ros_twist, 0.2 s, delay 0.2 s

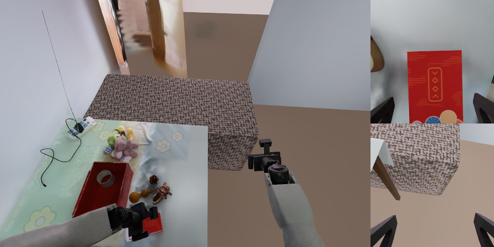R 584 -286 234, 76 -7 -65, 2 -99 14, 89. L 330 233 85, 11 -38 -92, -97 -25 -1, 89. Base. Camera 159 62 995, 63 0 -78, 1 -100 0

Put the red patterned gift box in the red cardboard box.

right_twist: {linear: {x: 0.000, y: 0.000, z: 0.000}, angular: {x: 0.00, y: 0.00, z: 0.00}}
right_gripper: {position: 0.089}
left_twist: {linear: {x: 0.000, y: 0.004, z: -0.005}, angular: {x: 0.00, y: 0.01, z: 0.02}}
left_gripper: {position: 0.090}
cmd_vel: {linear: {x: 0.000, y: 0.000}, angular: {z: 0.00}}
